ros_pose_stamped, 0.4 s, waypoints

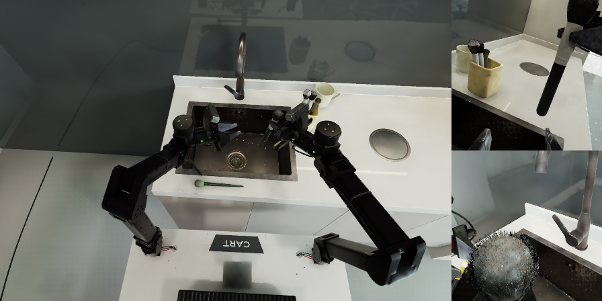R 352 -105 273, 70 70 -16, 70 -71 -9, 19. L 363 24 210, 28 -96 -1, -93 -27 24, 40. Camera -143 34 912, 51 2 -86, 4 -100 0
right_pose: {position: {x: 0.3520, y: -0.1051, z: 0.2734}, orientation: {x: -0.716, y: -0.260, z: -0.587, w: 0.276}}
right_gripper: {position: 0.0195}
left_pose: {position: {x: 0.3628, y: 0.0239, z: 0.2098}, orientation: {x: 0.615, y: -0.356, z: 0.507, w: 0.488}}
left_gripper: {position: 0.0402}

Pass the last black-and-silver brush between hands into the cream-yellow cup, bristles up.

right_pose: {position: {x: 0.4330, y: -0.1934, z: 0.2862}, orientation: {x: -0.769, y: -0.146, z: -0.601, w: 0.159}}
right_gripper: {position: 0.0000}
left_pose: {position: {x: 0.3625, y: 0.0947, z: 0.1813}, orientation: {x: 0.818, y: -0.108, z: 0.354, w: 0.441}}
left_gripper: {position: 0.0409}
